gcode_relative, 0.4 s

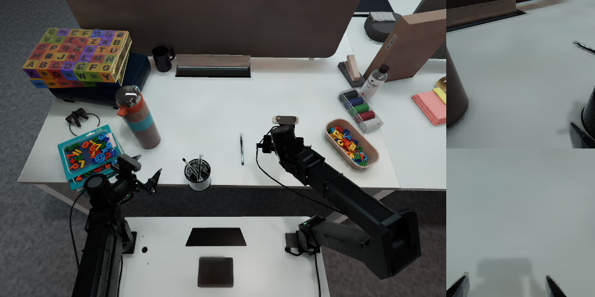R 313 -218 138, 76 -6 -65, -7 -100 1, 56. L 233 228 114, 83 -51 -25, -53 -85 -4, 88. Camera -138 -27 874, 49 0 -87, 0 -100 -1

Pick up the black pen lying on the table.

T1 G91 G1 X24.8 Y40.3 Z-19.1 A1.2 B14.7 C1.9 S40.1
T2 G91 G1 X-8.3 Y-30.7 Z-11.2 A-1.1 B0.9 C-14.5 S87.8
